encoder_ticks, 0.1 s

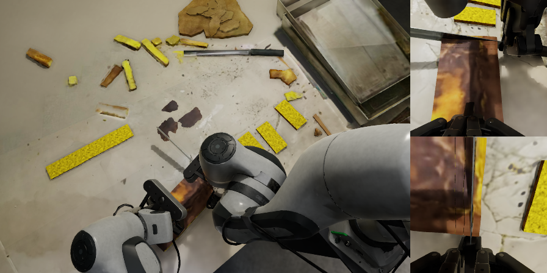R joints 68 8 -28 -153 21 150 9, 280 -63 37, -17 -1 -98, 21 -98 -3, 17. L joints 62 30 -77 -163 -8 175 76, 334 74 59, -3 -50 -86, -98 -14 12, 1. Camera 233 58 943, 24 -19 -95, -61 -79 0
2823,2138,1734,303,2282,3755,2150,17,2753,2385,1176,193,1958,4042,2914,1

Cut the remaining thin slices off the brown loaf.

2800,2184,1744,358,2312,3663,2112,0,2753,2385,1176,193,1958,4042,2915,0
